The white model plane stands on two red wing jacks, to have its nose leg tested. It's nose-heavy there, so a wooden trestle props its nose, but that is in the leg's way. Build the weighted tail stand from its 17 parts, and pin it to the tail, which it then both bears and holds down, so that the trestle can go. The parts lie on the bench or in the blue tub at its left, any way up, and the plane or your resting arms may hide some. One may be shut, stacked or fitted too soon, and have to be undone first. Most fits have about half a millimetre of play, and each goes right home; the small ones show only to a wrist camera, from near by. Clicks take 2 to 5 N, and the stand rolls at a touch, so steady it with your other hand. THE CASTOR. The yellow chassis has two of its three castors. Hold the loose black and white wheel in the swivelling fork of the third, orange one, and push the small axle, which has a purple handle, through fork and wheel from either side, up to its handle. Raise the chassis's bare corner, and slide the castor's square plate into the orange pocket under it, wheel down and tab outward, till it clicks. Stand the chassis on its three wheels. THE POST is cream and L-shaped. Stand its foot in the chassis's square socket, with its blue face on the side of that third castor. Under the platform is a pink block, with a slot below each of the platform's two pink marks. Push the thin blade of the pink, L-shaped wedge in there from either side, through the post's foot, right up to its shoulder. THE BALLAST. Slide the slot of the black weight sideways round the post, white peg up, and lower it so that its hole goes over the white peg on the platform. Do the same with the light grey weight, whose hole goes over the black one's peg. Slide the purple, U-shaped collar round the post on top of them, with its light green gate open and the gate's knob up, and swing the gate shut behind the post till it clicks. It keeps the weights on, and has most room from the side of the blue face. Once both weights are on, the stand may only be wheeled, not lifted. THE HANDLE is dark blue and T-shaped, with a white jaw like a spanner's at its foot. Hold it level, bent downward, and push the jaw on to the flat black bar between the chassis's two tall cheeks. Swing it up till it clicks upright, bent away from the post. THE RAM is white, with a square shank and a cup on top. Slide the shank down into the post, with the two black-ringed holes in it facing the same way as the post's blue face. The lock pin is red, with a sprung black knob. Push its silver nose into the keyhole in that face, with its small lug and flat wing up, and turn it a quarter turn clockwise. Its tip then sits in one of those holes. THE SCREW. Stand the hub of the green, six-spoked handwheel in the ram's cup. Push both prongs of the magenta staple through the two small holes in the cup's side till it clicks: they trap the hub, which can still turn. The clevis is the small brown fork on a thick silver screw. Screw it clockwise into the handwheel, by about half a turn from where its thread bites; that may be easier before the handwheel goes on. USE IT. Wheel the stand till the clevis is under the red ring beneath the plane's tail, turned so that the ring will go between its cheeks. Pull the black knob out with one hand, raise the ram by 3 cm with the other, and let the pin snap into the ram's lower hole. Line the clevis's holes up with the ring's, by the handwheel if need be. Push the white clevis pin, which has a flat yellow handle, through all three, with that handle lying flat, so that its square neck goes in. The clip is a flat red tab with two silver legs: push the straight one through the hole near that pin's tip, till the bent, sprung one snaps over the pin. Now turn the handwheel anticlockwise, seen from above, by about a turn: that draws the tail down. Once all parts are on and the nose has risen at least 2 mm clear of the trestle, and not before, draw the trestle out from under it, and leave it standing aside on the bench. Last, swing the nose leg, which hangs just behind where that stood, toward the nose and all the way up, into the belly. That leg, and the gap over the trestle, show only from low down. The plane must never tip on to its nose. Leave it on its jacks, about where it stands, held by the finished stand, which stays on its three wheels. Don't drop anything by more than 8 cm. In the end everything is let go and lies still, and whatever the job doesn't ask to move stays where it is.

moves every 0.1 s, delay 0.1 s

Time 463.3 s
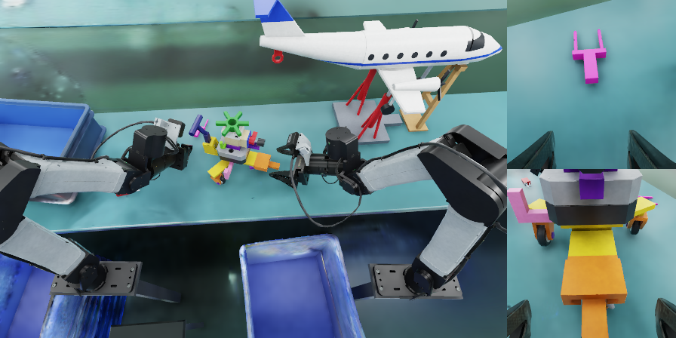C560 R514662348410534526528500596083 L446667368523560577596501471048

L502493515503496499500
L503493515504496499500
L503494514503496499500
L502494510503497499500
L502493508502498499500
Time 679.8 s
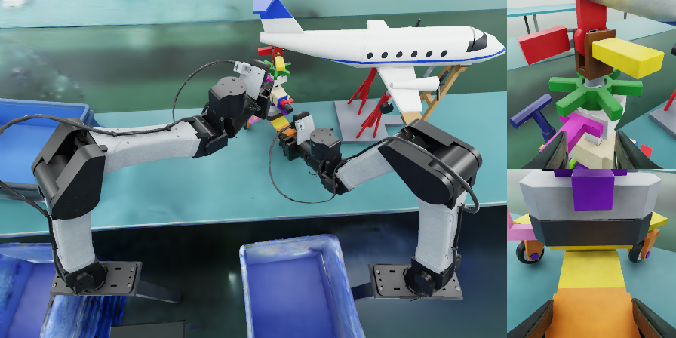C560 R524665380453527584587500548050 L507622387550515585586501450032

L497489493502521498500
L496488494502520499500
L493489496502517499500
L495489494502513499500
L498489492502512499500
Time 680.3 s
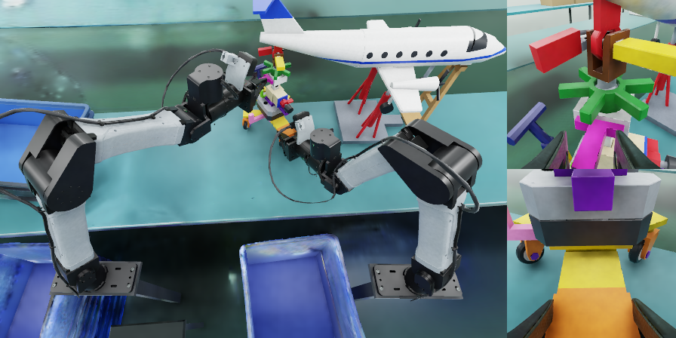C560 R524665380453527584587500549050 L505622390567515573574500433032

L500489493502511499500
L499489497502511499500
L498489500502511499500
L500489501502510499500
L502492499502507499500
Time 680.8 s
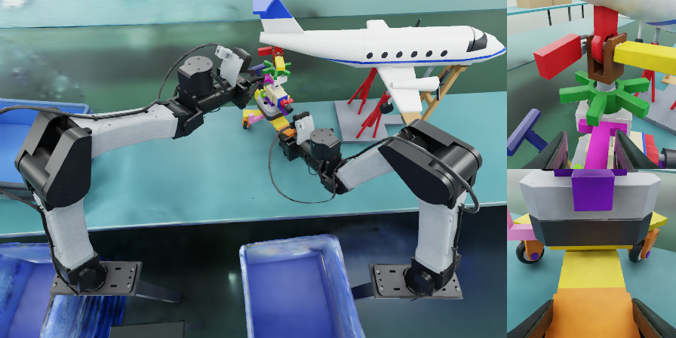C560 R524665380453527584587500549050 L503620391575514565565500424032

L504498496501505500500
L504502496
L503501497
L502500498
L501500498
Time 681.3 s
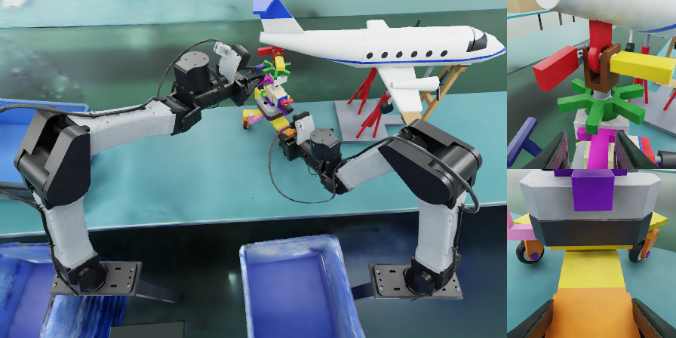C560 R524665380453527584587500549050 L504619391578513561561501421032

hold
hold
L506500499500508500500
L512501500499517500500
L515501504500522500500
L515502506500523500500
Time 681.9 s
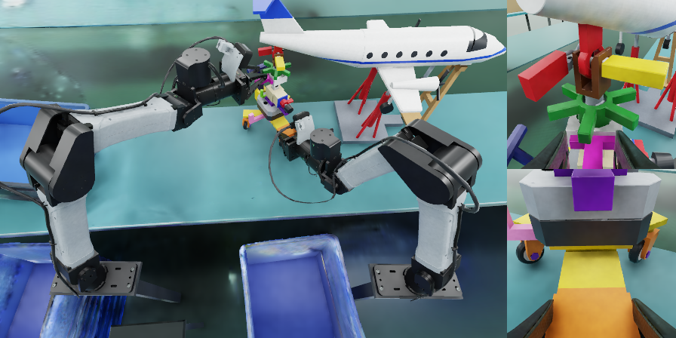C560 R524665380453527584587500549050 L506619392583513554554500416032

L513501500501517500484
L511500493501512499484
L508498492501506499483
L505498495501502500491
L504499495501492500500
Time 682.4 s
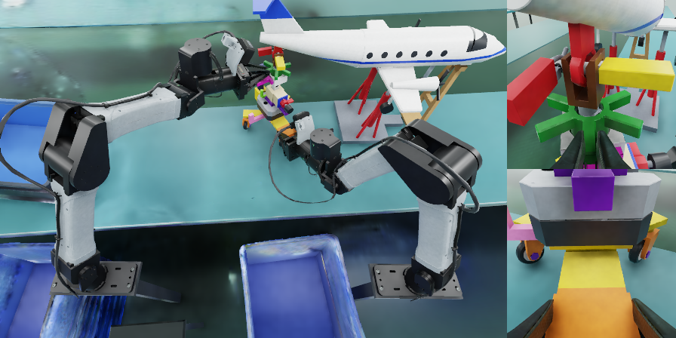C560 R524665380453527584587500549050 L509620393591513540540500408009

L505499493501483500500
L505500491500476500500
L503499490499472500500
L503499490499471499500
L502498490499471499500
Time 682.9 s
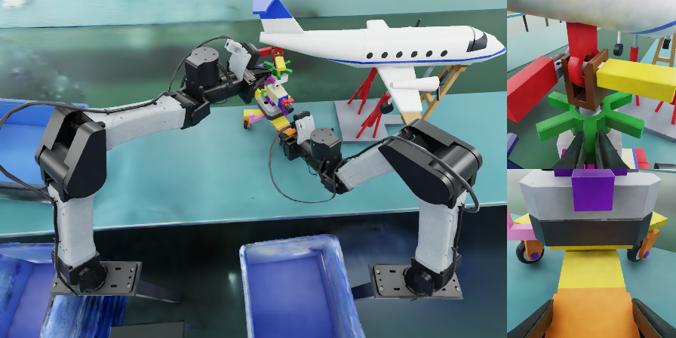C560 R524665380454527584588500548050 L511620393581513558558501418009

L502499489499471499500
L501498489499471499500
L500498489500471499500
L500498490500471499500
L501498492499472498500
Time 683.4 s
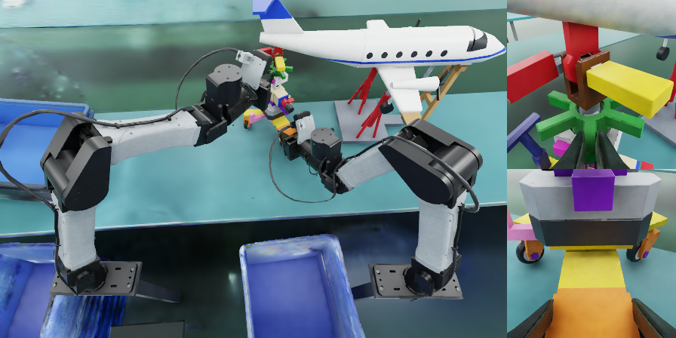C560 R524665380454527584588500548050 L512620391556513582583502444009

L500498493499471498500
L500499493500471498500
L500500493500471499500
L503499492500473498500
L506498492501475496500
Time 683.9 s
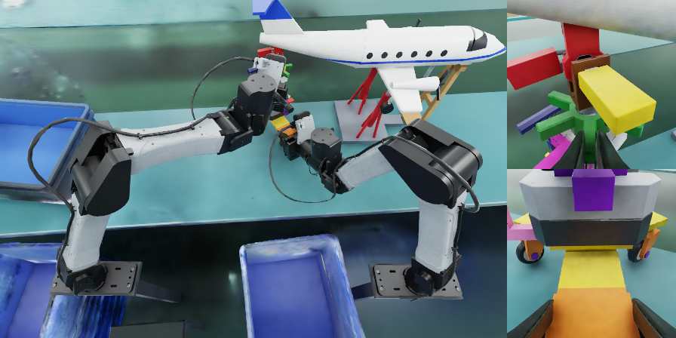C560 R524665380453527584587500549050 L514620390526514596596503474009

L502498496501482496500
L497498498501489496500
L497498498501495497524
L498498499501497497524
L499497492501503497513
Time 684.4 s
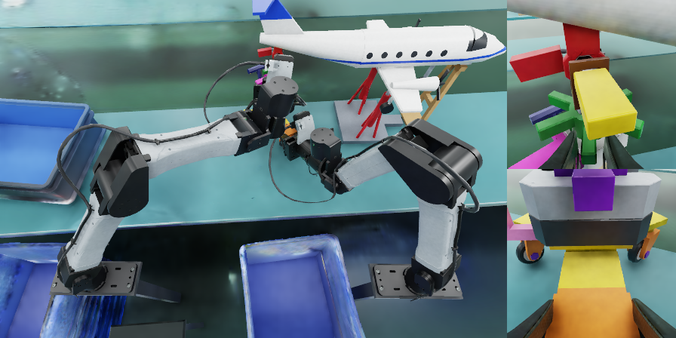C560 R524665380453527584588500548050 L515620390510514599599503489025

L500496486501509497500
L499499485500509498500
L498490484501508499500
L497479483502506497500
L496477482502505497500
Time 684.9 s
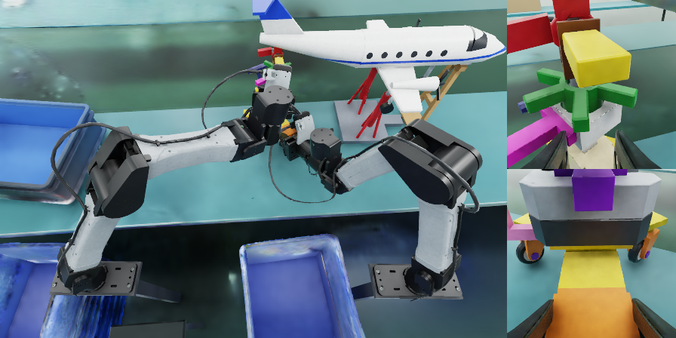C560 R524665380453527584588500548050 L516625387517515597598502482032

L496479482502505497500
L497482482502505498500
L497485482501505498500
L496485484501504498500
L496483487502502498500
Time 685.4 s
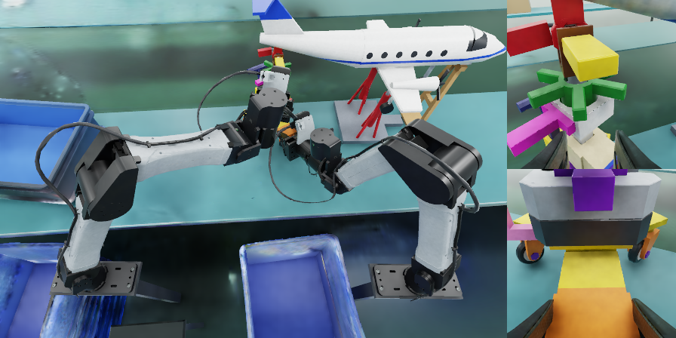C560 R524665380453527584588500548050 L516624384523515596597502477032

L496482489502501497500
L496483490502501497500
L495483491502501497500
L495483491502501497500
L497484493
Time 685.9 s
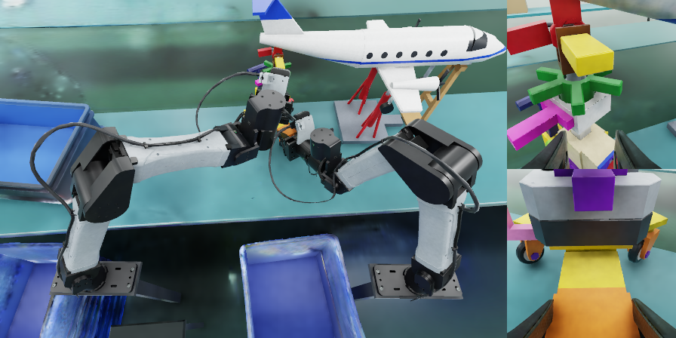C560 R524665380453527584588500548050 L515622382524514596597502475032

L498490496
L499499498
L499505500
L500504500
L500502500
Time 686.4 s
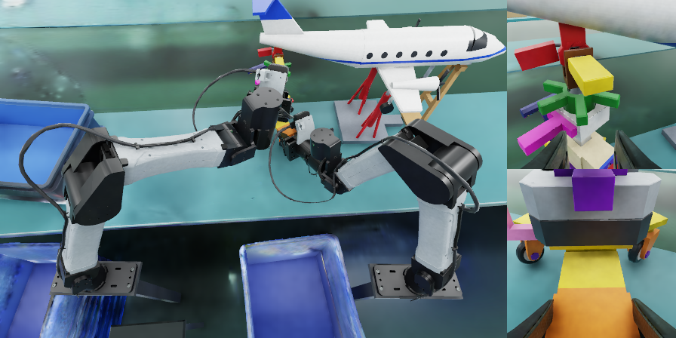C560 R524665380453527584588500548050 L515619381525512596597500475032

hold
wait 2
R500500500500500500514 L491502493500504500500
R500500500500500500510 L482503485500508499500
R500499500501500500528 L477503478500512500500
R501498501502500498521 L476498476501513499500
